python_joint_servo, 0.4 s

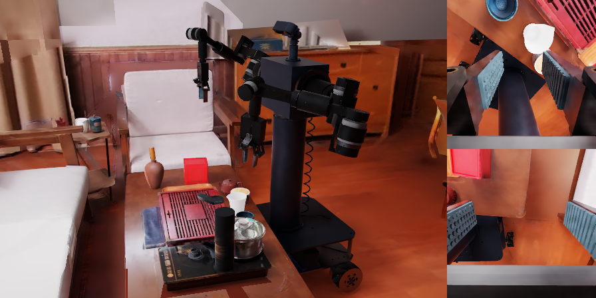R joints 30 2 -112 105 116 32, 287 -438 389, 1 4 -100, -6 -100 -4, 84. L joints -11 25 -114 70 -88 95, 298 222 285, -5 -25 -97, 56 -81 18, 40. Camera 945 1679 919, -32 -88 -34, -94 34 0
right.servo_j([0.524, 0.042, -1.959, 1.835, 2.017, 0.560])
right.gripper.move(0.084)
left.servo_j([-0.199, 0.442, -1.997, 1.221, -1.535, 1.661])
left.gripper.move(0.040)

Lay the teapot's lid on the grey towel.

left.servo_j([0.028, 0.605, -1.964, 1.295, -1.250, 1.227])
left.gripper.move(0.042)
